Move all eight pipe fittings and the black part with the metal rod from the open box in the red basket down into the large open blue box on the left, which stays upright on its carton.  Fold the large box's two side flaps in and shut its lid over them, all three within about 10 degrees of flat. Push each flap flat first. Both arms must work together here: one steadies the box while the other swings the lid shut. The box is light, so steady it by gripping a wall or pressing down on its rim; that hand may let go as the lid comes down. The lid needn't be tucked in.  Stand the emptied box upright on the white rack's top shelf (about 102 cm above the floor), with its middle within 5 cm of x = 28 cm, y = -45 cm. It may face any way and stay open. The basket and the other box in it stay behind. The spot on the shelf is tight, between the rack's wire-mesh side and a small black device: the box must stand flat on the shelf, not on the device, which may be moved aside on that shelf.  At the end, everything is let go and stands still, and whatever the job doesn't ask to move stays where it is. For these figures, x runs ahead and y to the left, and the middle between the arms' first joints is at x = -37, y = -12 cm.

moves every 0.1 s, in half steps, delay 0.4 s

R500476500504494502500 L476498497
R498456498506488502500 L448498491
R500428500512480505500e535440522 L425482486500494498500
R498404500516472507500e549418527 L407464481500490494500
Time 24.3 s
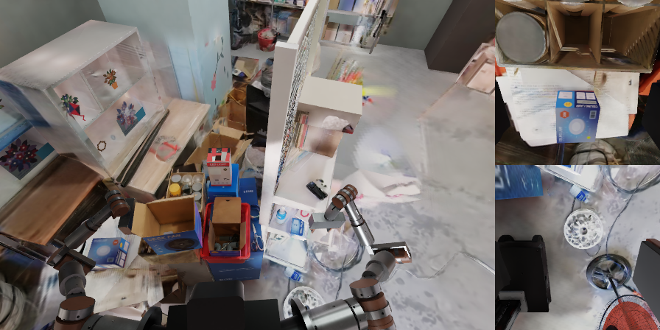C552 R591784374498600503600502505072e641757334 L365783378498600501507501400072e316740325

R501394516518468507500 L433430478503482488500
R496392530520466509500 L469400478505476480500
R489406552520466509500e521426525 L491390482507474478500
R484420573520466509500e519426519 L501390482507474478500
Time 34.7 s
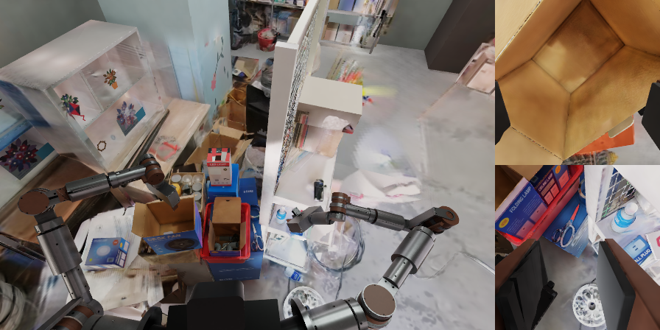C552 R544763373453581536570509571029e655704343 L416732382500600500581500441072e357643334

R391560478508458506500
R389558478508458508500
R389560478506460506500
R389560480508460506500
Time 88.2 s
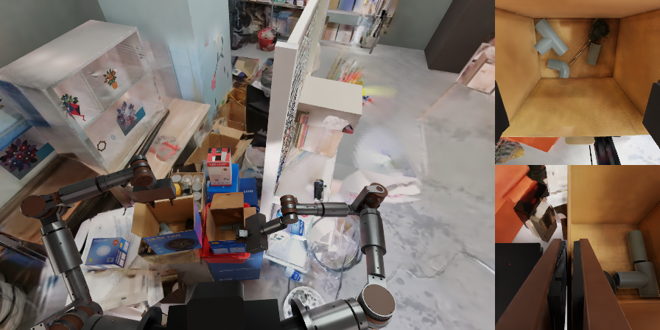C552 R491757351434575501496495600003e614708366 L410733382502600500599498515073e345660341

R470494492503498480498 L609500484
R396496495 L613500484
R482500495 L613500484
R590500499e586522494 L613502482
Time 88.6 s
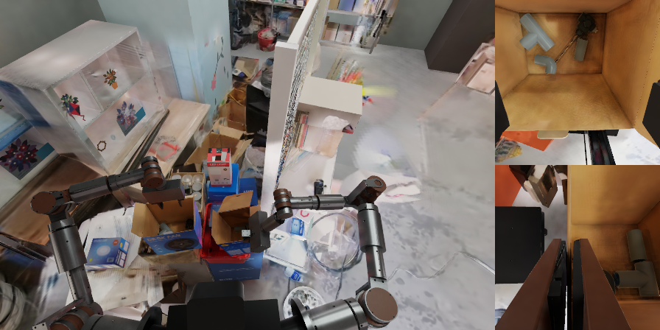C552 R501756349459591501495496600003e605698368 L425733380501600500599499515073e356659344

R550502511499502516498e589546493 L613502482500502502500e615490492
R474502509496502534498 L611502482e619494484
R458506506496502538498 L605502485
R458512506498502538498 L601504485502502502500
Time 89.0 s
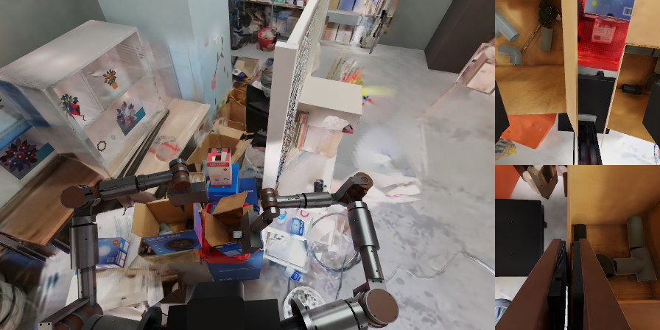C552 R499755349460592503494494600003e599698369 L449733377501600500599499515073e378656345

R470514504496500530498 L565520489
R484514503497500520498 L530536494
R494510502499502510498 L510522499
R500504500 L502506498
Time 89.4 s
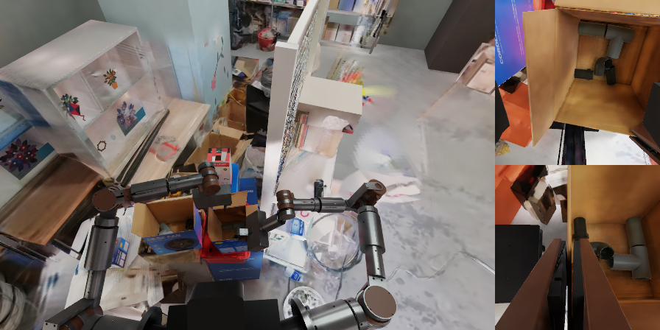C552 R491755351436577502496494600003e612708367 L473733374500600500599500514073e399657344

hold
hold
hold
hold
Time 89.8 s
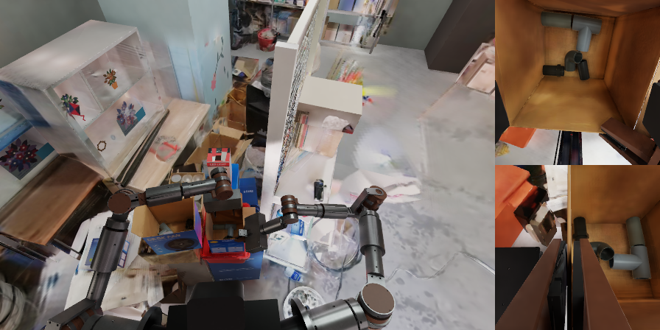C552 R489758351429571501497496600003e616716365 L477738373499600500599501513073e406659343

R501510482512500501498 L504500498500532502500
R504520466524500501498 L506500496498564502500
R504524460526498503498 L508500494498568500500
R504524462528498503498 L508500494498570500500
R502504492502498500498 L506500496498570500500
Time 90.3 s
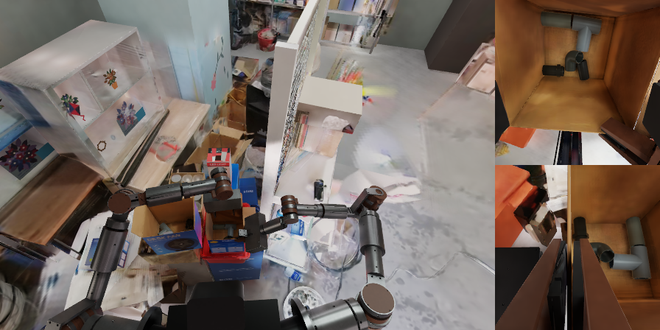C552 R489758351429570505498491600003e616716365 L477737373499600500600501502073e406660343

R497480522478498499498 L508502496498568500500
R500474542474502499498e526466497 L508500494498568500500
R500478542474500499498e520474497 L508500494498570500500
R501488528486500499498 L508500494498570500500
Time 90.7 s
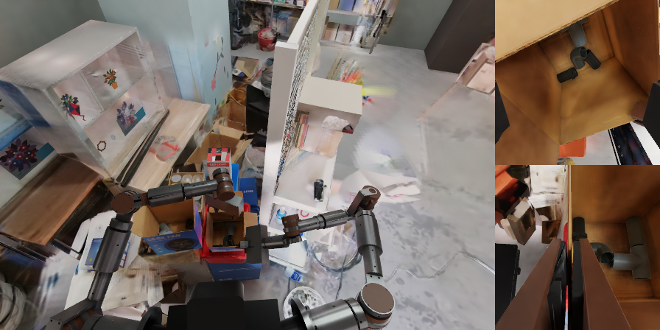C552 R490762344428569510496482598003e615715365 L479737371499600500582501443073e407664345

R500496508 L506500494498570500500
L506500494498570500500
L508502494498570500500
L506502498498536500500
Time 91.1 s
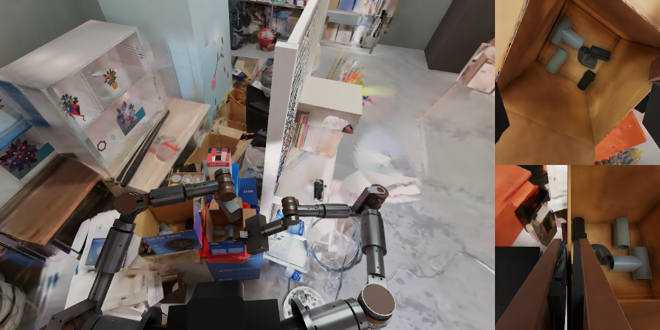C552 R490758352428570501497496600003e618713365 L480737370498600500546501411073e408667346

Le504494496
Le502490496
hold
hold
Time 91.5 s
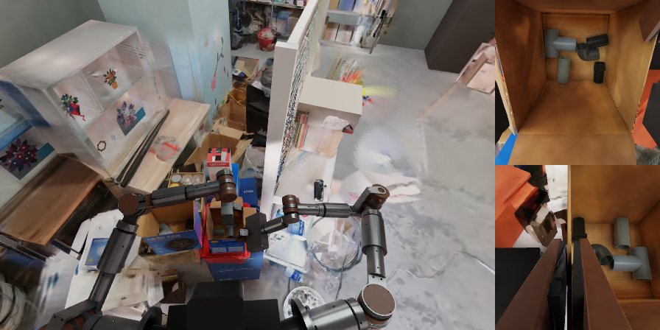C552 R490758352428570501497496600003e618712365 L481737369498600500504500400073e409669347

hold
R502500502508500500498 L500500498
R502498506516500499498 L498500498
R505500510526500499498
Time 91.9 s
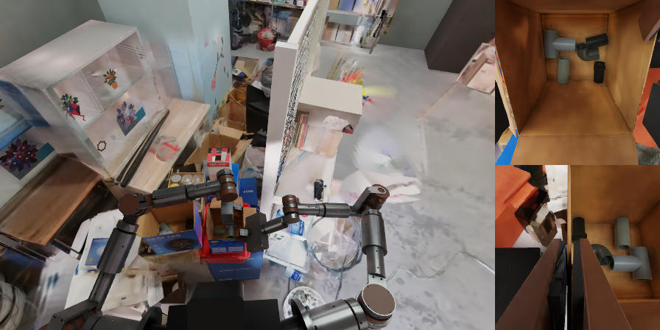C552 R490758352428570501497495600003e618712365 L481737369498600499504499400073e409669346

R507502514536500502498
R507506518540500502498
R507508520540500502498
R505506484520498501498
R502502452
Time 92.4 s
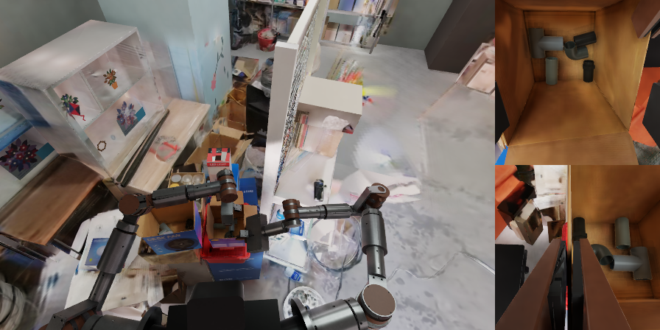C552 R491758355428567518498472596003e617711365 L481738369498600499503500400073e409669346

R498500492e494484504
R498500536e512476499 L498500498
R497494520484502497498
R495490486466502496498
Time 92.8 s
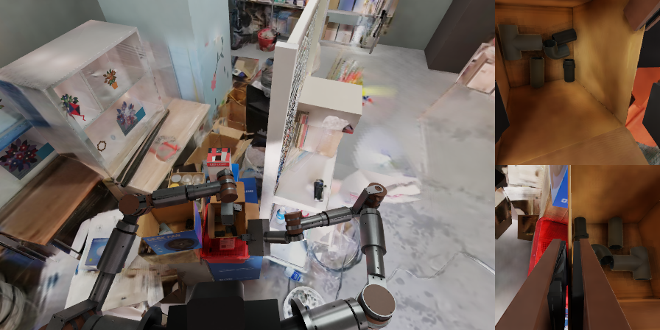C552 R492759351427564525497460592003e617710365 L481738369498600499503500400073e409668346

R491490482462500498498
R493494486462502498498
R495498490470502498498
R496500496478500499498
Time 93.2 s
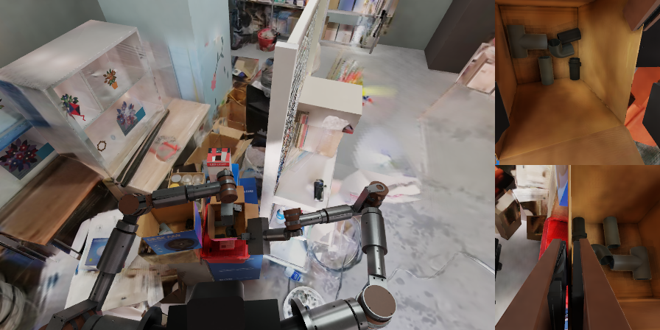C552 R491758352429568516496473596003e617708366 L481738369498600500503500400073e409668346

R498502500490500499498
hold
hold
hold
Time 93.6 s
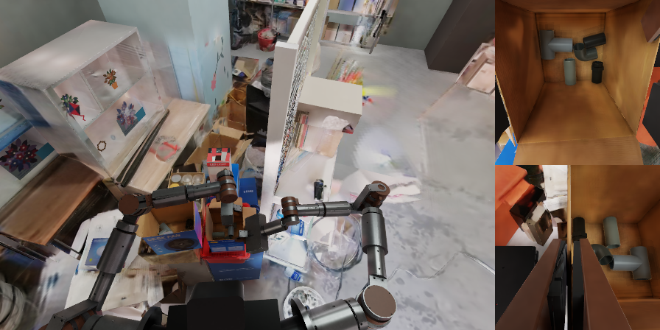C552 R489757350429571501496495600003e617707366 L481738369498600499503500400073e409668346

hold
L480516495498500500477
L460532490494498500477
L437550485488498499492
L421564482484498497500
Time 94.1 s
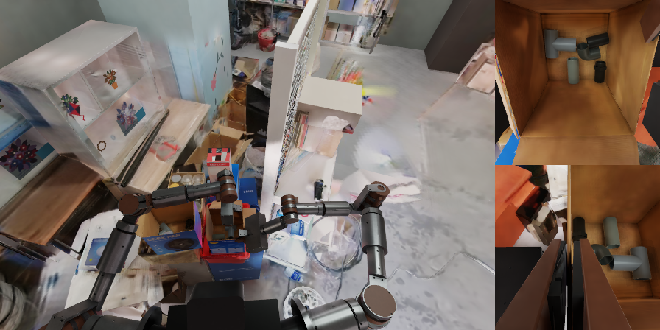C552 R489757351429571500496496600003e617708366 L480738369498600500503500400073e407669347

L440586489488498499500
L464604494492500500500
L482590495
L494570498
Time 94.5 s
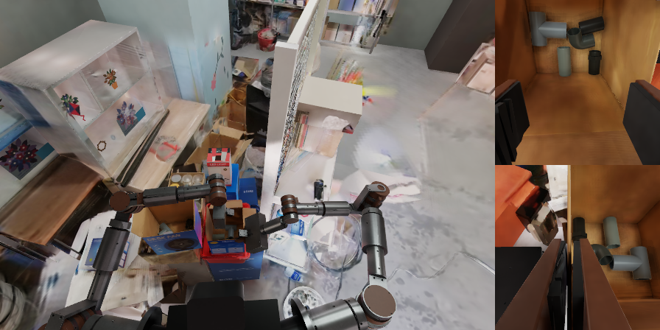C552 R489757351429571500496496600003e617708366 L468747365499600492504492400051e397674351

L498548498
L500530498
L500524504
L497518510
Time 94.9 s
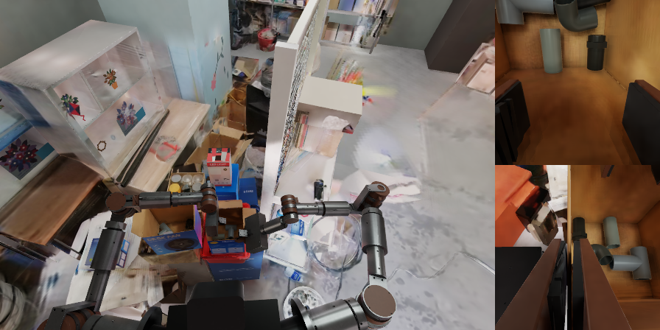C552 R489757351429571500496496600003e617708366 L464766365500599488504488401050e390683356

L497516510502500500500e504500500
L499518510504500500500e504498498
L497522510510500503500
L497526510516500503500
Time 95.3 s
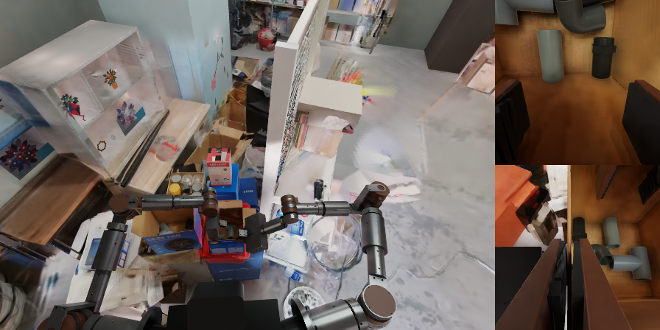C552 R489757351429571500496496600003e617708365 L463772365500599488505488401050e390686356

L496540508514500501500
L494552506510500501500
L492554500
L492548498
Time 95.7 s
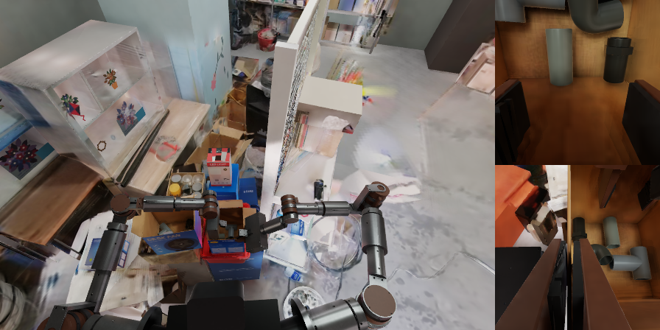C552 R489758351429571500497497600003e617708365 L463777368499600496505496400050e390687356

L496526500
L498506500
hold
hold
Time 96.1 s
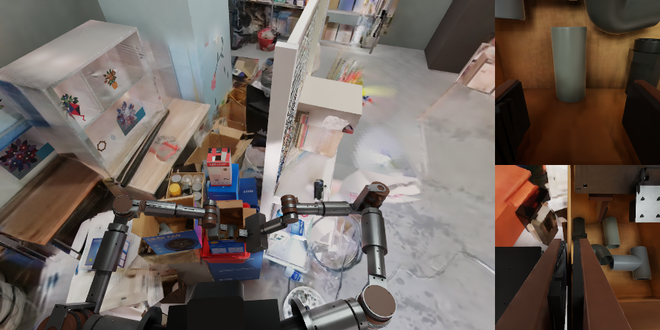C552 R489758351429571500497496600003e617708365 L463787368499600500505500400050e391690357

L504516502
L510532505
L504536502
L500534500
L500532498
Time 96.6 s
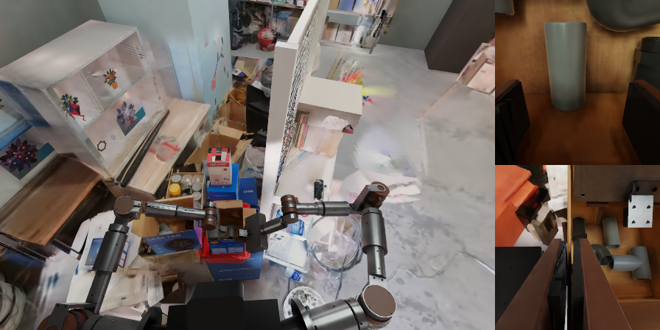C552 R489758351429571500498497600003e617708365 L463789369499600500505500400050e391693357

L498530498
L498516500500500500460
L500504500500500500460
L500500500500500500471
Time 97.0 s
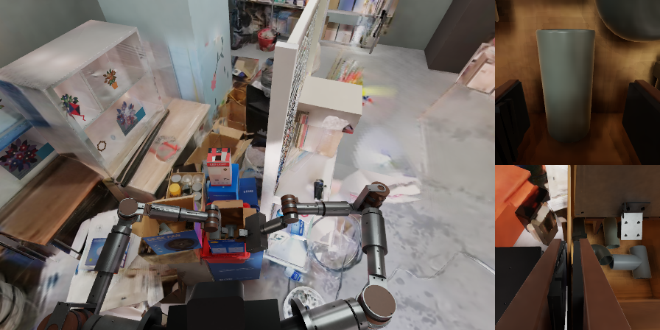C552 R489758351429571500497497600003e617708365 L463798369499600500505500400050e393697357

L500500500500500500473
L500500500500500500473
L500500500500500500473
hold
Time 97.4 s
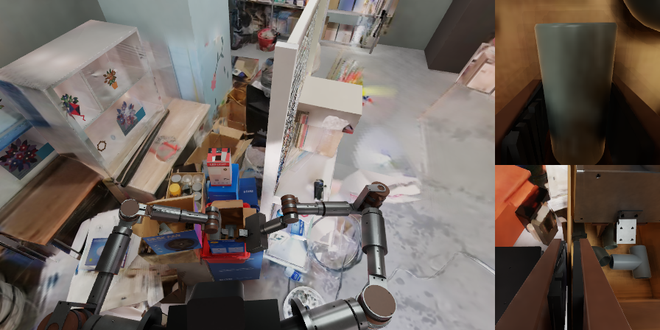C552 R489758351429571500497496600003e617708365 L463799369499600500505500400028e393698357

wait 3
L500478500
L500454500
L504440500
L506434500
L510422501
L514412501
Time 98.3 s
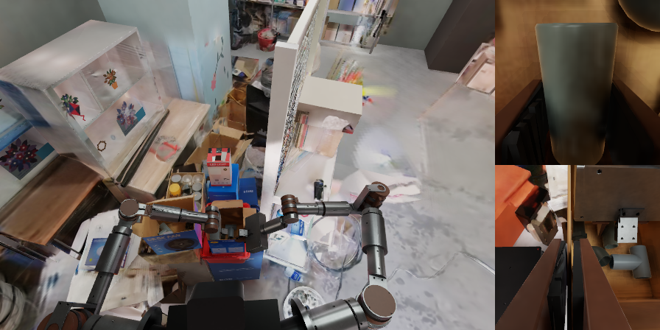C552 R489758351429571500497496600003e617708365 L463795369499600500505500400028e393695357

L512398501
L506388498
L504376500
L504370500
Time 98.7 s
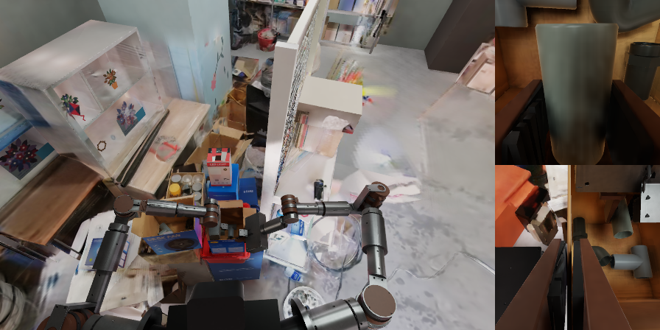C552 R489758351429571500497496600003e617708365 L464778369498600500506500400028e392686356

L502370500498482496490
L498372500496462494490
L452406507492444494490e445438479
L405446513490432493490e401456487
